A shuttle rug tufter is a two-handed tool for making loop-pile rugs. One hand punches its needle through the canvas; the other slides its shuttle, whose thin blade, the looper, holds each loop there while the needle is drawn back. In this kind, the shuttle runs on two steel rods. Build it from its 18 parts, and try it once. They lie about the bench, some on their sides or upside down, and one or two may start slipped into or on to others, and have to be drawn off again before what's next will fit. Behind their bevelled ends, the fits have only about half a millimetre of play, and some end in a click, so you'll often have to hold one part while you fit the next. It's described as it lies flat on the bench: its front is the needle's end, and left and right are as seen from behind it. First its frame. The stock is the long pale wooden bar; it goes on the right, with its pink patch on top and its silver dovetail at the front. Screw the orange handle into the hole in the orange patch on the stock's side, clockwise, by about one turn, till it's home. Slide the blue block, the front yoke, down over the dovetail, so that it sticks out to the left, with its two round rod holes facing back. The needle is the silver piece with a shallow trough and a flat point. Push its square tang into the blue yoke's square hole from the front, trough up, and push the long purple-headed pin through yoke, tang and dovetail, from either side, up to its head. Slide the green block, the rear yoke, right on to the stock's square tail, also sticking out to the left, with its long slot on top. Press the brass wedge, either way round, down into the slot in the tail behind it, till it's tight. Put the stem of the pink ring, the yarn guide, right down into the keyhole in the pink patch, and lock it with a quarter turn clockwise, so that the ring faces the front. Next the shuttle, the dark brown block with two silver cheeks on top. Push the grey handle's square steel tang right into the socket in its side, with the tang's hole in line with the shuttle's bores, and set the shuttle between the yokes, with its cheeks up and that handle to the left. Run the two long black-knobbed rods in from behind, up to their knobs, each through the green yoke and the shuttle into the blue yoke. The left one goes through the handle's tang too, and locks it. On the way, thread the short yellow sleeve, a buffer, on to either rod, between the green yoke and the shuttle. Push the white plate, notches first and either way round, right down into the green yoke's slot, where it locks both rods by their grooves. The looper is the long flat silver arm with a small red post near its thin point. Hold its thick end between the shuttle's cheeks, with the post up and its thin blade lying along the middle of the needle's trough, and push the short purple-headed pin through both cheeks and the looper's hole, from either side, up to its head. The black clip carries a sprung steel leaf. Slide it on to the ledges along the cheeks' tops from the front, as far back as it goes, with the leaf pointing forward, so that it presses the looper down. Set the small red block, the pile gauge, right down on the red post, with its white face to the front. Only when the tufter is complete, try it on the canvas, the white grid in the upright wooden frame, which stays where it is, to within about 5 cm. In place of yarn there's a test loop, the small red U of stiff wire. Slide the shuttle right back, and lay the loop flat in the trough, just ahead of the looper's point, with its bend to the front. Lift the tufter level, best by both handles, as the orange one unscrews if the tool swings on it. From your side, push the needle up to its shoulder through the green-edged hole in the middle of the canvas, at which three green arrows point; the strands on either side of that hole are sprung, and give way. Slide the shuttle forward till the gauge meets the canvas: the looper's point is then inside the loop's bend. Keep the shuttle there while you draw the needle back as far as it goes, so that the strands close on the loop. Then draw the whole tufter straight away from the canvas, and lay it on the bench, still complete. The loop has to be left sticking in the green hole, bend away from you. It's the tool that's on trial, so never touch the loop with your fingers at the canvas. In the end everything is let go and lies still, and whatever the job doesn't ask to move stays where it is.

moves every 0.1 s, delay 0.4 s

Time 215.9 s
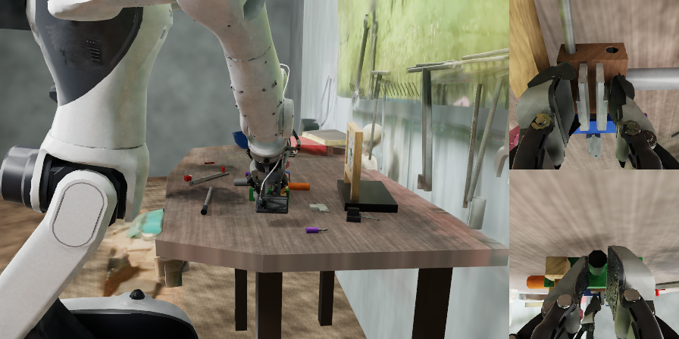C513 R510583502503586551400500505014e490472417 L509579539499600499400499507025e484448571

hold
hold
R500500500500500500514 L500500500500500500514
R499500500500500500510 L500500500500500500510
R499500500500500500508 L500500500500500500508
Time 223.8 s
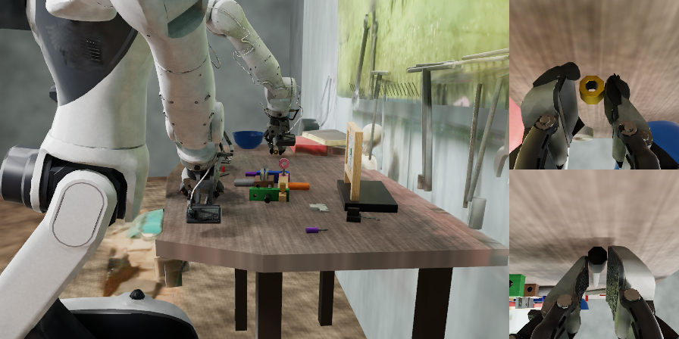C513 R474585487499587549400500497014e472476396 L521585654496597526401499488018e477467608

R504482489 L500469494
R508493476 L498467488
R510500467 L498466482500501499490
R508500478 L499477488
R509500477 L498478486
R509500472501501501490 L496475482
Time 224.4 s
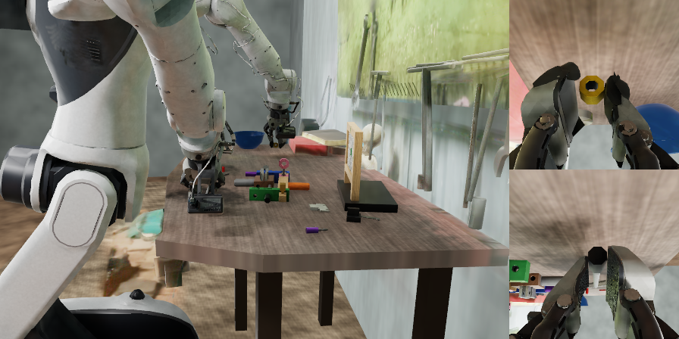C513 R475579484498587549400501496014e468473393 L521577652496597526401499488018e477458608

R513501466 L498470477
R514500466 L497477473500502500490
R515500466 L496483470
R515500468501502500490 L495487468
R516500474501503500490 L496492466500502500490
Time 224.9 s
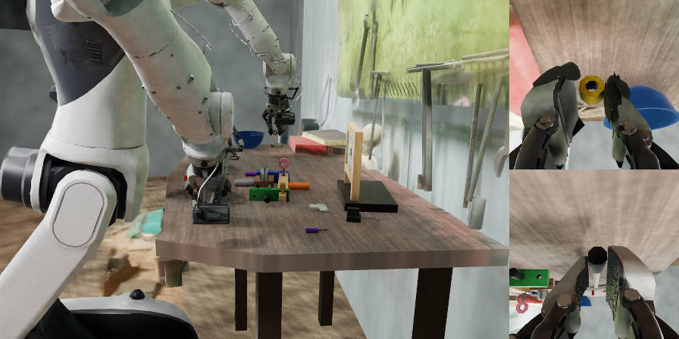C513 R479579470498587549400500496014e455472386 L520564643497597526401500489018e475443605

R518500478500503500490 L496497464
R520499480500503499490 L495499462500502500490
R514499487 L496499475
R513500498501502500490 L496500475500502500490
R514500505501502500490 L495500470
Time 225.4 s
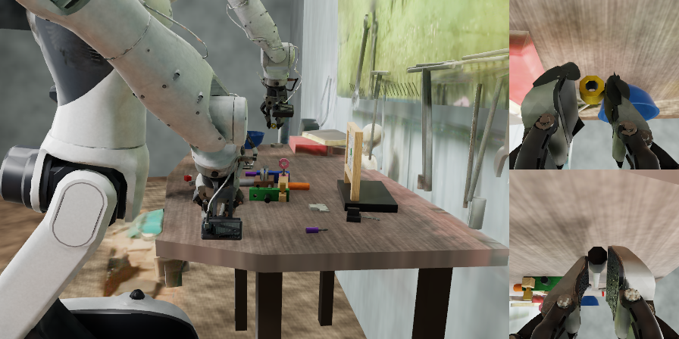C513 R486580455499587550400499498014e445472382 L518558628497597526400500491018e474433599

R517500506501502500490 L495500461499502501490
R510500504 L497499475
R508502508500502500490 L497499475500502500490
R507504514 L496499470
R507505517501501500490 L495500461500503500490
